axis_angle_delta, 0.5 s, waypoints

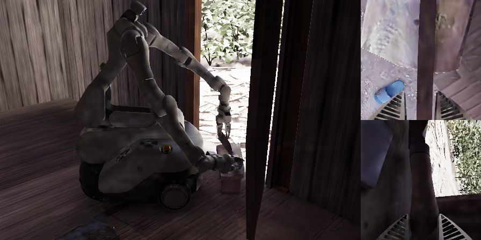R 546 -59 51, 73 60 -33, 37 6 93, 37. L 505 330 41, 3 5 -100, -99 -15 -4, 41. Base. Camera 199 -1720 914, 1 94 -34, 100 -1 0

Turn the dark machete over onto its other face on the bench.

right position: 0.0 0.0 0.0; rotation: -0.23 0.62 -0.75 0.1; gripper: 2.7
left position: 0.0 0.0 -0.5; gripper: 4.1
base: 0.0 0.0 0.0
